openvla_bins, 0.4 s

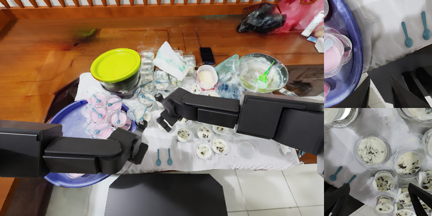R 51 58 623, 1 51 86, 72 -60 35, 94. L -103 175 541, -1 50 87, 92 34 -19, 30. Base. Camera 675, 0 -50 -87

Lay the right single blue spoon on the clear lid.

167 133 112 131 126 128 242 145 128 132 129 117 113 75 128 128 128
